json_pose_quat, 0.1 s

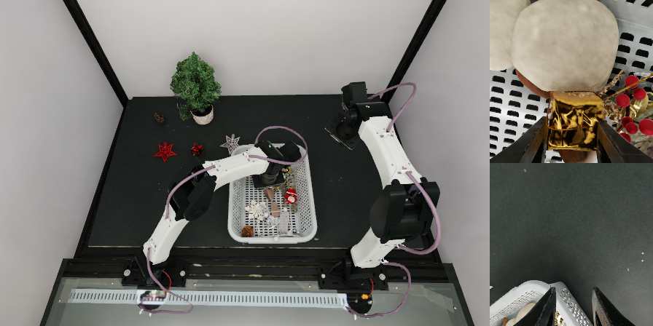R 390 -269 200, 43 4 -90, -57 -76 -31, 26. L 305 -44 41, 23 6 -97, 23 -97 0, 33. Camera -182 -16 941, 54 4 -84, 2 -100 -4
{"right": {"position": [0.390, -0.269, 0.200], "rotation": [0.096, -0.917, 0.332, -0.198], "gripper": 0.026}, "left": {"position": [0.305, -0.044, 0.041], "rotation": [0.015, -0.986, -0.115, -0.117], "gripper": 0.033}}

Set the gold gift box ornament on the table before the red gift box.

{"right": {"rotation": [0.095, -0.917, 0.332, -0.198]}, "left": {"position": [0.305, -0.035, 0.080], "rotation": [0.020, -0.987, -0.111, -0.113], "gripper": 0.028}}
